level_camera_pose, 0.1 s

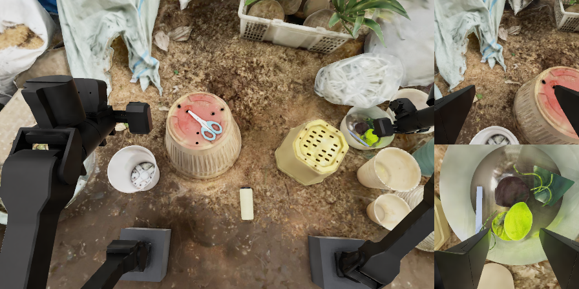R 601 723 293, -15 98 11, 98 13 16, 52. L -225 438 243, 2 64 77, 100 1 -3, 86. Camera 824, 0 95 32, 100 0 0
R650681323485598511598513516052 L444610311502564577600501497086

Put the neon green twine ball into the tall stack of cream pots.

R650690325482598508597517517056
